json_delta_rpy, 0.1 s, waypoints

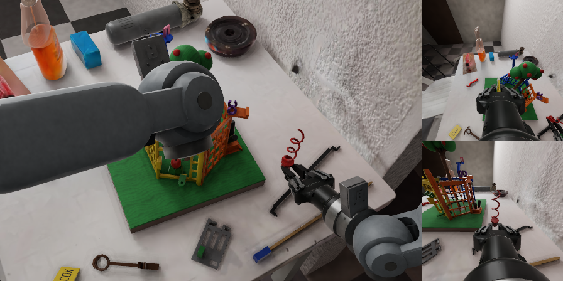R 444 -223 46, 88 1 -48, 2 -100 2, 19. L 554 65 246, 66 -3 -75, 0 -100 3, 17. Camera 66 184 845, 51 -28 -81, -38 -92 8

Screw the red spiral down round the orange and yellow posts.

{"right": {"position": {"x": -0.8, "y": 5.7, "z": 10.7}, "rotation": {"roll": -2.0, "pitch": -1.9, "yaw": 0.6}, "grip": 0.00}, "left": {"position": {"x": -26.6, "y": 0.3, "z": 2.7}, "rotation": {"roll": 0.1, "pitch": -1.9, "yaw": -2.8}, "grip": 0.18}}
